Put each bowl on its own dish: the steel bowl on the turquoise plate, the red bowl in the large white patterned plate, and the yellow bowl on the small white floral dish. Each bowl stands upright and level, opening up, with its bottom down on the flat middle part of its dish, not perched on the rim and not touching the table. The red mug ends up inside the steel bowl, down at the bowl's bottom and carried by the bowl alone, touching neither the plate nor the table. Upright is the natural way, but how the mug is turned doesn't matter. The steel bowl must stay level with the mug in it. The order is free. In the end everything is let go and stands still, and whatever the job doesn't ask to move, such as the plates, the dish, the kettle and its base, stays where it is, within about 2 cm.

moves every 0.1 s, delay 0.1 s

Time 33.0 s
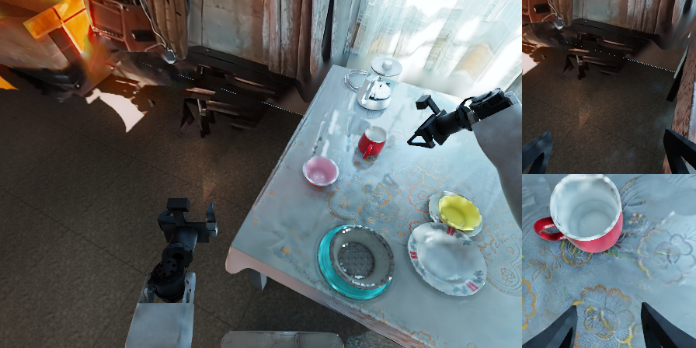C558 R614661388465588533570502571049e624618262 L450656327501537593600500499089e454643168 E500557

R460503546505493496500e464491540
R473511528503497499500e473495525
R489508511
R501505500
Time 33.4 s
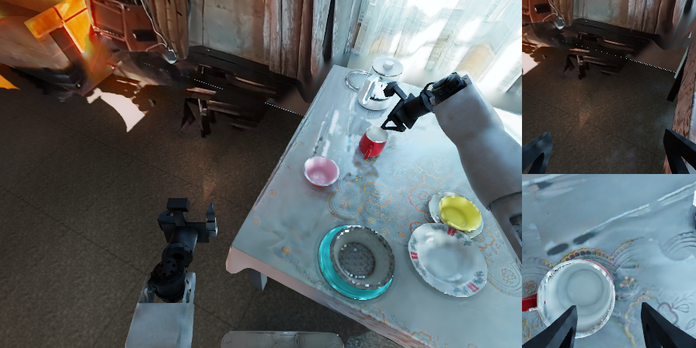C558 R599662404466587535563493577049e612615276 L450656326501537593600500499089e454643168 E500557

R505500499
R504499500
R503499500
R502498500
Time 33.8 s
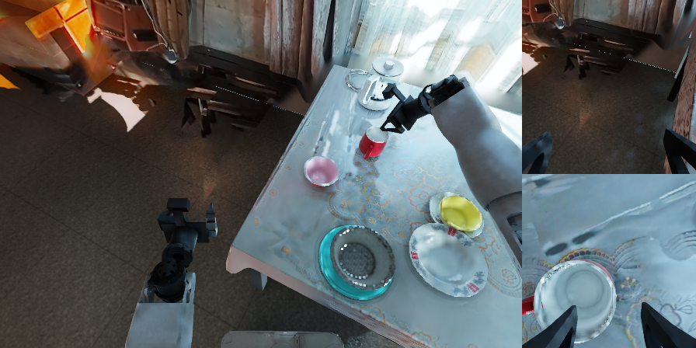C558 R600663404467587535564493577049e612616276 L450656327501537593600500499089e454643168 E500557

R502499500
R502499500
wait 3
R497511504
R494523507
R491524507
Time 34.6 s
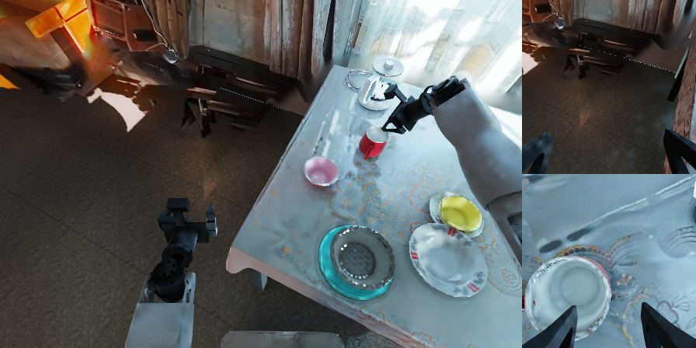C558 R602666404468588536565492576049e611616276 L450656327501537593600500499089e454643168 E500557

R484516507
R486506507500498501485
R492502506500499501485
R496498504500500501460
